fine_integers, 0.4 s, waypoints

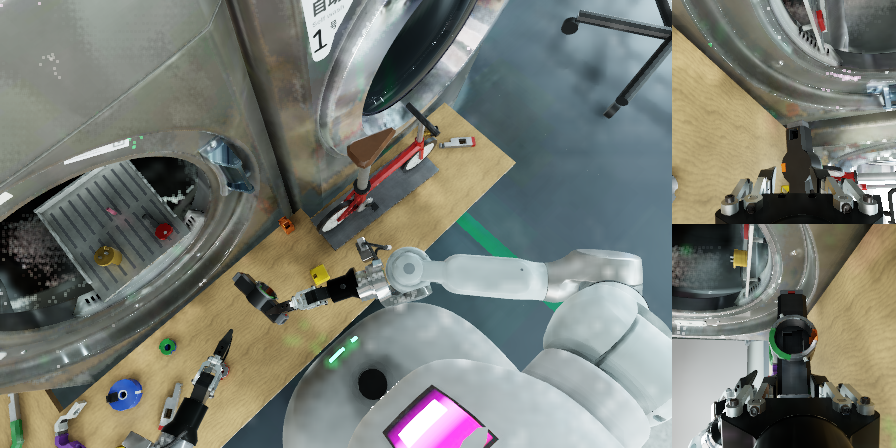R 350 57 326, 39 89 -22, -2 -23 -97, 36. L 365 161 346, 48 -82 -33, 4 -36 93, 39. Camera 203 13 1180, 23 -20 -95, -66 -75 0
35025,5694,32589,-17789,3077,-3506,3597,36521,16054,34555,18977,3645,4548,3875

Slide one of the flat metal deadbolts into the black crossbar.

33978,6951,32223,-19290,-1713,-4060,1982,35216,23510,35474,21373,-703,6243,3786
